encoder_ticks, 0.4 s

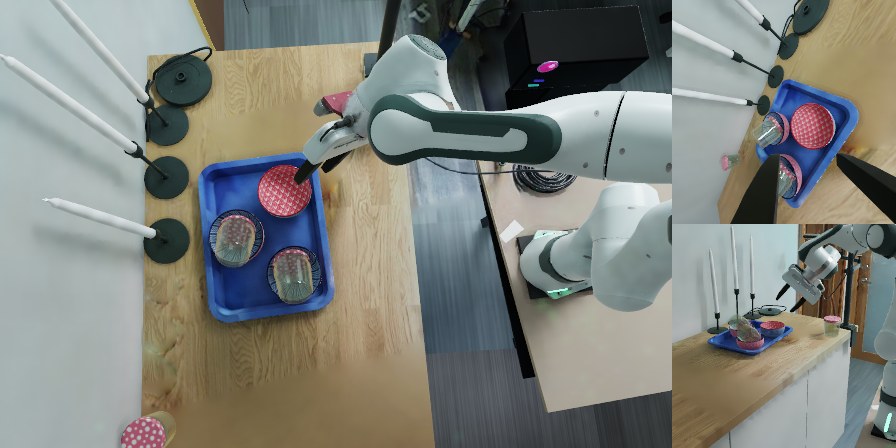R joints -19 -2 -11 -122 51 136 40, 581 -238 182, 60 29 -75, -64 -39 -66, 79. Camera 577 32 1020, -3 -18 -98, -99 14 0
1830,2031,1919,655,2627,3595,2508,79

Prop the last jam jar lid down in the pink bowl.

1816,1879,1866,449,2741,3758,2111,80
